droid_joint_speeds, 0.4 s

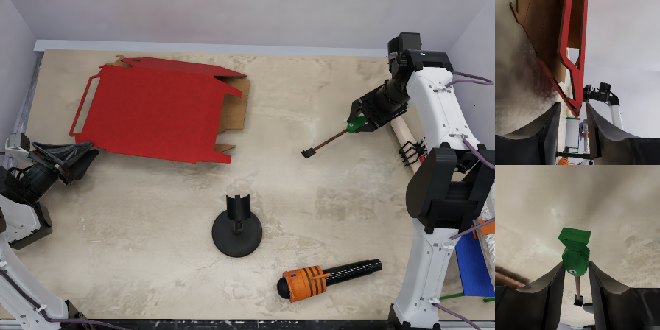R joints -4 135 124 -70 -6 55, 487 -279 70, 17 9 -98, -83 -53 -19, 29. L joints 31 126 39 79 61 -86, 405 354 71, 86 -51 -6, 7 0 100, 29. Camera 13 10 862, 41 -3 -91, 0 -100 3

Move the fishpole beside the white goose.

[-0.04, -0.20, -0.31, -0.03, -0.02, -0.75, 0.88, -0.03, 0.03, 0.09, -0.07, -0.03, -0.02, 0.66]
